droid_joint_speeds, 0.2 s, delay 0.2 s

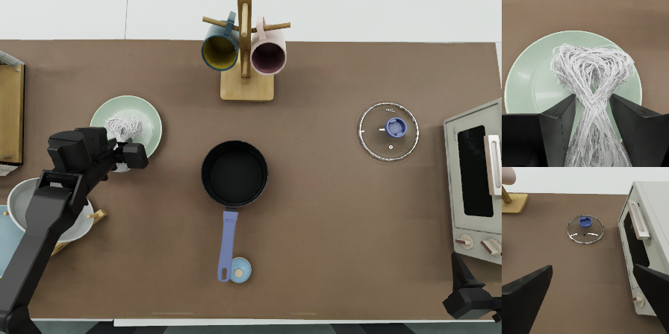R joints 0 70 73 -43 -1 -1, 355 -411 270, 76 1 -65, 2 -100 0, 86. L joints -7 136 114 -27 1 -6, 610 332 70, 65 -9 -76, -5 -100 8, 34. Camera 465 -2 749, 11 0 -99, 0 -100 0

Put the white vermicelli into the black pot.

[0.00, 0.00, 0.00, 0.00, 0.00, 0.00, 0.00, -0.45, -0.12, 0.17, -0.14, -0.02, 0.19, 0.65]
